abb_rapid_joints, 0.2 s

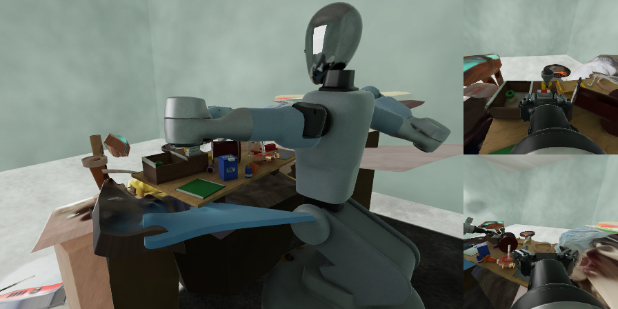R joints -122 54 122 120 67 -34 -53, 301 -464 876, 90 34 -26, 35 -94 0, 104. L joints 137 27 -105 -129 -114 9 -57, 560 160 748, 86 -14 -50, -16 -99 0, 44. Camera -327 901 1052, 63 -72 -29, -75 -66 -1
T_ROB_R: MoveAbsJ [-121.6,54.2,121.9,119.6,66.6,-34.3,-53.1], vmax, fine, tool0;
T_ROB_R: g_MoveTo 103.6;
T_ROB_L: MoveAbsJ [136.5,27.0,-104.6,-128.5,-114.2,8.8,-56.5], vmax, fine, tool0;
T_ROB_L: g_MoveTo 43.7;

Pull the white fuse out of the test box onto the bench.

T_ROB_L: MoveAbsJ [134.7,26.6,-105.7,-128.8,-116.7,10.7,-56.9], vmax, fine, tool0;
T_ROB_L: g_MoveTo 0.0;
